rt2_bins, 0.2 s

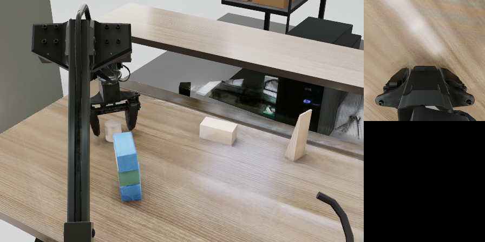R 362 249 27, 1 0 -100, 77 -64 1, 52. Camera -229 -254 502, 73 44 -52, 52 -85 0

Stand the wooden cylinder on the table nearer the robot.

0 128 128 125 128 128 128 0
